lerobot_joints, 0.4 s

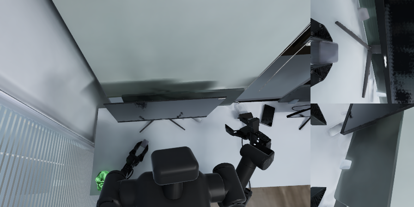R joints 14 -12 -46 -133 19 53 82, 366 -444 210, 74 30 -60, 37 -93 -1, 108. L joints 42 21 -8 -103 4 -20 -16, 276 129 28, 80 -53 -28, -55 -83 0, 44. Camera 33 53 1251, 42 -1 -91, -5 -100 -1
{"right_j1.pos": 14.2, "right_j2.pos": -11.9, "right_j3.pos": -46.5, "right_j4.pos": -133.1, "right_j5.pos": 18.5, "right_j6.pos": 52.7, "right_j7.pos": 81.5, "right_grip.pos": 100, "left_j1.pos": 41.7, "left_j2.pos": 20.7, "left_j3.pos": -8.3, "left_j4.pos": -102.8, "left_j5.pos": 3.6, "left_j6.pos": -20.0, "left_j7.pos": -16.5, "left_grip.pos": 40}

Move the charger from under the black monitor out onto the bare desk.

{"right_j1.pos": 14.2, "right_j2.pos": -11.9, "right_j3.pos": -46.5, "right_j4.pos": -133.1, "right_j5.pos": 18.5, "right_j6.pos": 52.7, "right_j7.pos": 81.5, "right_grip.pos": 100, "left_j1.pos": 39.8, "left_j2.pos": 20.0, "left_j3.pos": -8.9, "left_j4.pos": -99.3, "left_j5.pos": 3.3, "left_j6.pos": -21.9, "left_j7.pos": -16.5, "left_grip.pos": 68}
